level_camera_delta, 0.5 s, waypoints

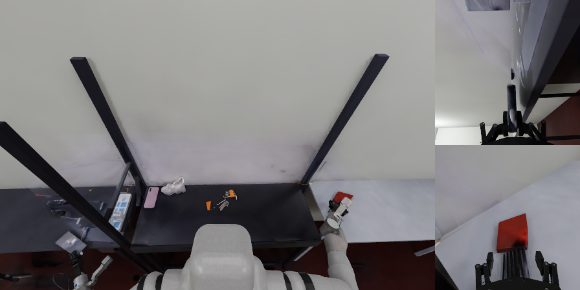R 756 1102 539, 67 34 66, 70 0 -71, 69. L -767 1144 283, -60 1 80, 0 100 -1, 13. Camera 1174, 0 72 69, 100 0 0

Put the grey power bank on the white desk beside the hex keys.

R456495493508492506501 L537480470503497500487
